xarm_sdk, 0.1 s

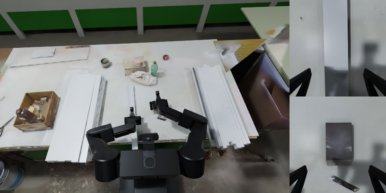R 514 -102 105, 42 5 -91, 12 -99 0, 97. L 407 107 51, 39 1 -92, 3 -100 0, 82. Camera -156 16 1273, 55 -1 -84, -4 -100 -2
right.set_servo_cartesian([513.7, -101.9, 104.8, 179.9, -25.0, 7.0])
right.set_gripper_position(826)
left.set_servo_cartesian([406.8, 107.0, 50.8, 179.7, -23.1, 2.0])
left.set_gripper_position(696)

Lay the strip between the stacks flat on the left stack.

right.set_servo_cartesian([513.7, -102.0, 104.8, 179.9, -25.0, 7.0])
right.set_gripper_position(835)
left.set_servo_cartesian([417.8, 109.8, 21.8, 180.3, -22.0, 3.0])
left.set_gripper_position(617)
